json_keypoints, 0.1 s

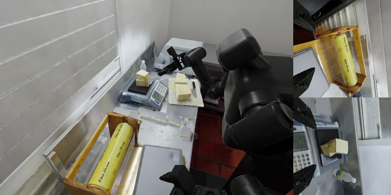R 473 -494 272, 76 -17 -63, -21 -98 1, 95. L 269 343 259, 79 -19 -59, -25 -97 -2, 95. Camera 199 601 888, 26 -75 -61, -94 -33 1
{"right": {"points": [381.7, -473.7, 347.7, 484.7, -437.7, 271.6, 461.1, -549.8, 273.0]}, "left": {"points": [174.6, 365.9, 329.5, 254.5, 287.2, 258.0, 283.4, 398.1, 260.1]}}

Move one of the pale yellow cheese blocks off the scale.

{"right": {"points": [449.3, -464.8, 352.4, 555.6, -441.5, 276.0, 517.2, -549.5, 275.5]}}
